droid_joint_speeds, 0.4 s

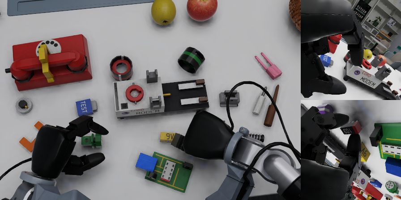R joints -7 -39 36 -5 -78 -22 -2, 216 -86 18, 23 -9 -97, 28 96 -2, 24, tips 5 68 127, 3 99 122, -41 42 60. L joints 7 46 -25 13 20 -38 35, 221 110 84, 20 -77 -61, -77 26 -58, 38, tips 4 -61 120, 0 -113 126, -40 -49 61. Camera 54 30 776, 34 -3 -94, -8 -100 0

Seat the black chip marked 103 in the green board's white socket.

[-0.07, -0.04, -0.19, -0.17, 0.61, -0.04, 0.57, 0.67, 0.000, -0.003, 0.001, 0.000, 0.000, 0.000, 0.000, 0.000, 0.000, -0.13, -0.16, -0.13, -0.43, 0.43, 0.44, -0.19, 0.64, 0.000, 0.000, 0.000, 0.000, 0.000, 0.000, 0.000, 0.000, 0.000]
